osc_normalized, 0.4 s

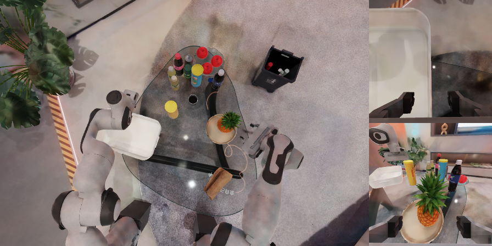R 677 -319 205, 42 71 -57, 86 -51 0, 78. L 685 333 134, 0 0 -100, 99 -12 0, 49. Camera 499 -32 1234, 16 5 -99, 19 -98 -2

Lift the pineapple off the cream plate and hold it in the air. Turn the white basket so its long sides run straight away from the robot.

[0.122, 0.199, -0.157, 0.228, -0.132, 0.001, -1.00, -0.010, -0.013, -0.199, -0.001, 0.006, 0.013, -0.25]
